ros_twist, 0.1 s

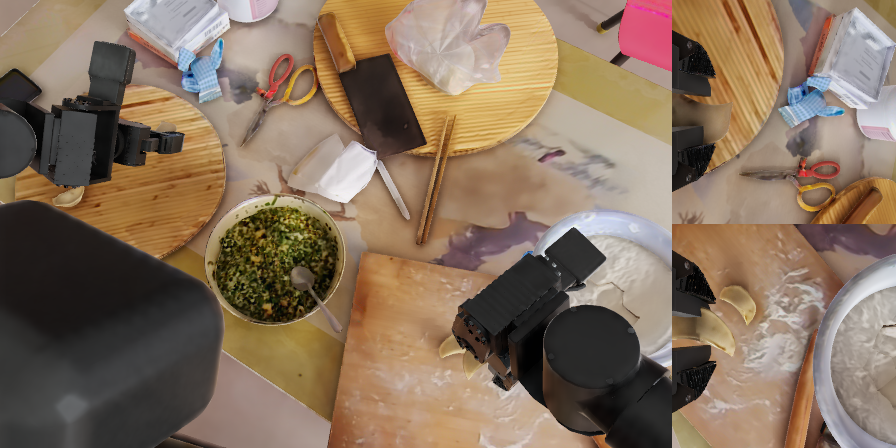R 300 -276 138, 5 -9 -99, -59 -81 5, 25. L 511 270 107, 58 0 -81, 1 -100 1, 26. Camera 52 -149 995, 40 11 -91, 28 -96 0

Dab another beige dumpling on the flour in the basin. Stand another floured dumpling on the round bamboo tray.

right_twist: {linear: {x: -0.053, y: 0.061, z: -0.029}, angular: {x: 0.04, y: 0.04, z: 0.05}}
right_gripper: {position: 0.023}
left_twist: {linear: {x: 0.026, y: 0.033, z: -0.014}, angular: {x: 0.02, y: 0.01, z: 0.04}}
left_gripper: {position: 0.024}
